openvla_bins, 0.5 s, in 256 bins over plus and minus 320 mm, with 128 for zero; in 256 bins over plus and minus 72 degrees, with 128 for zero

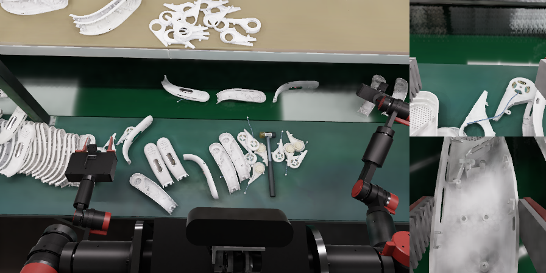R 664 -163 1309, 36 -21 91, 85 47 -23, 48. L -360 15 1151, 0 -73 68, 100 0 0, 70. Camera 1202, 1 -38 -92

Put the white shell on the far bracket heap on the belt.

135 123 131 130 124 129 14 128 128 128 128 128 128 255
